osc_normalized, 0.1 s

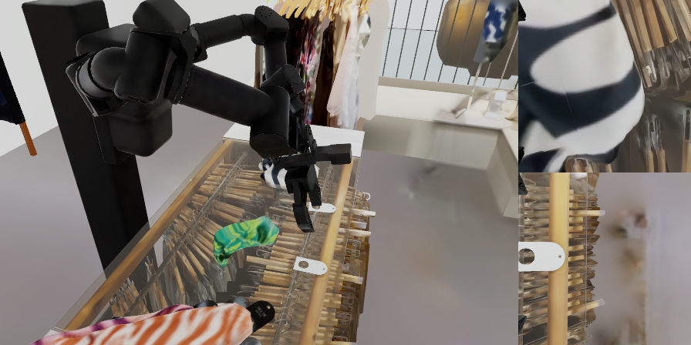R 571 -223 152, 30 0 -95, 0 -100 0, 103. L 403 213 21, 1 0 -100, -97 25 -1, 103. Camera 660 -958 759, -26 81 -53, 95 30 0

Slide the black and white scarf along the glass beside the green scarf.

[0.000, 0.000, 0.000, 0.000, 0.000, 0.000, -1.00, -0.036, -0.071, 0.000, 0.000, 0.000, 0.000, -0.99]
